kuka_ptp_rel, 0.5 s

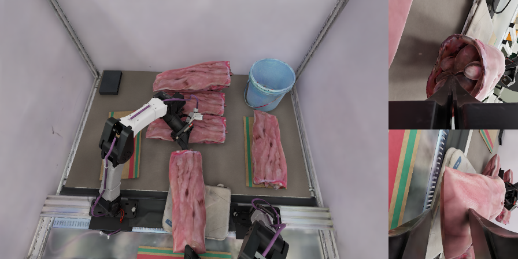R joints 145 116 75 -65 62 26, -149 -27 90, 60 65 -47, 42 24 88, 52. L joints -32 124 103 -75 51 18, 243 4 120, -48 -62 -62, -51 -38 77, 0. Camera -110 -48 968, 47 2 -88, 4 -100 0

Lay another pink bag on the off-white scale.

R: PTP_REL {A1 0.00, A2 -0.28, A3 0.26, A4 6.43, A5 -2.07, A6 -3.79}
R: GRIP(80.4)
L: PTP_REL {A1 0.94, A2 1.93, A3 0.46, A4 7.04, A5 -2.43, A6 0.16}
